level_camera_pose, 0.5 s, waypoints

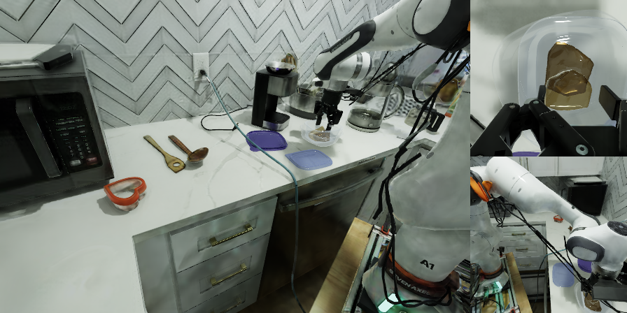R 405 404 904, 1 100 0, 34 0 -94, 65. Camera 468, 3 54 84, 100 -5 0
R601601476501600500534500406065

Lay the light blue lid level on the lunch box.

R602584476500600500534500406028
